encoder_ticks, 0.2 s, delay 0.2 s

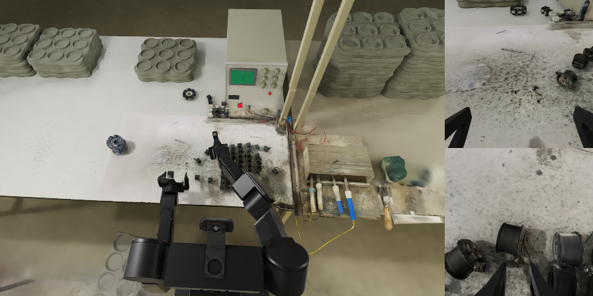R joints -49 -7 48 -42 -33 -19 51, 626 37 34, 53 16 -84, 29 -96 0, 21. L joints -3 -6 2 105 4 0 -31, 453 233 93, 95 1 -32, 0 -100 -2, 99. Camera -95 -35 1268, 51 3 -86, 3 -100 -1
1487,1967,2597,1567,1676,1836,2624,21,2013,1984,2067,3246,2099,2051,1691,99

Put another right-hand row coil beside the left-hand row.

1480,2020,2594,1403,1689,1792,2741,23,2013,1984,2067,3246,2099,2051,1691,99
